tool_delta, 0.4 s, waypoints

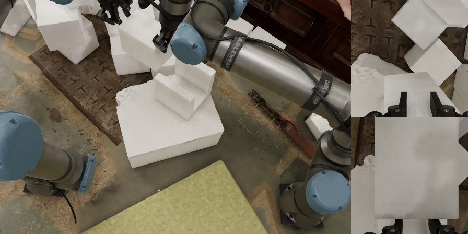R -9 725 601, -13 99 10, 59 0 81, 36. L -142 723 694, 26 96 7, 57 -21 79, 32. Camera 1106, 2 90 44, 100 -2 0

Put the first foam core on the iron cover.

R513499499500501498501 L508498496500499500499
